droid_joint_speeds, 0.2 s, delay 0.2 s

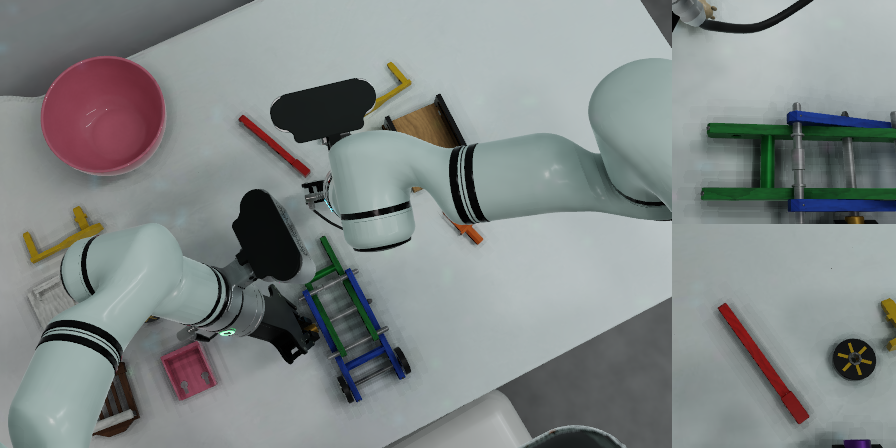R joints 68 109 -154 -57 49 60 88, 409 -95 33, 32 -8 -94, -24 -97 0, 16. L joints -61 -111 139 35 83 64 -115, 272 21 27, -26 -35 -90, -96 1 27, 12. Camera 171 35 949, 21 -11 -97, -47 -88 0

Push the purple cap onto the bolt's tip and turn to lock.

[-0.27, -0.41, -0.02, -0.40, 0.29, -0.38, -0.84, 1.00, 0.00, 0.00, 0.00, 0.00, 0.00, 0.00, 0.00, 1.00]
